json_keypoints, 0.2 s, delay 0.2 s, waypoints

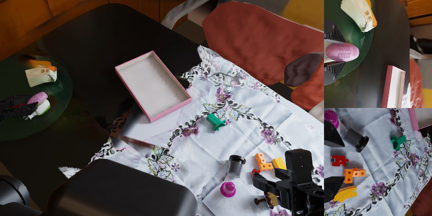R 399 -271 81, 54 30 -79, 50 -87 1, 59. L 382 554 79, 80 -30 -53, -35 -94 0, 36. Camera 25 -70 876, 52 19 -83, 34 -94 0
{"right": {"points": [335.2, -307.3, 175.8, 379.8, -237.0, 80.9, 419.0, -305.3, 81.3]}, "left": {"points": [286.8, 589.9, 141.8, 372.7, 528.0, 78.6, 392.2, 580.5, 78.7]}}

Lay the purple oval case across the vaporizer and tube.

{"right": {"points": [339.9, -306.1, 165.9, 386.4, -238.7, 71.1, 422.0, -301.0, 71.4]}, "left": {"points": [288.0, 590.3, 142.1, 368.6, 516.7, 78.4, 397.4, 591.0, 78.8]}}
